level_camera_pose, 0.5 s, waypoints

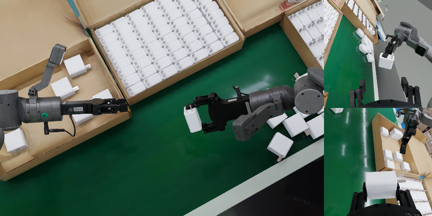R 81 924 266, -91 42 -8, -34 -59 73, 49. L -97 899 287, 99 13 10, 16 -88 -46, 70. Camera 1097, 0 96 30, 100 0 0
R520731316409542492466441573049 L476725322599513510516412454070

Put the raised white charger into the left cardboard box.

R506725316403521509500462592005 L493723315598493517499407463070
